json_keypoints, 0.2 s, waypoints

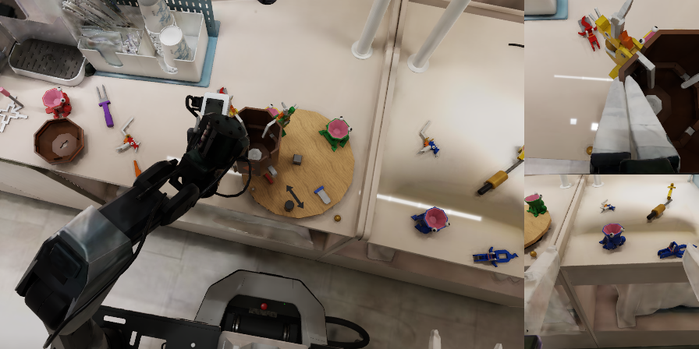R 139 -337 187, 99 -1 -12, -2 -100 -6, 98. L 451 145 210, 73 0 -68, 2 -100 2, 4. Camera 164 24 935, 27 5 -96, 17 -99 0
{"right": {"points": [19.5, -335.3, 201.8, 139.7, -277.9, 190.9, 137.4, -395.6, 183.7]}, "left": {"points": [362.9, 145.0, 291.4, 450.9, 132.7, 209.8, 450.5, 156.7, 209.3]}}

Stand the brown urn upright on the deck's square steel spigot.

{"left": {"points": [371.3, 109.0, 289.1, 459.1, 98.0, 207.4, 459.1, 118.0, 207.2]}}
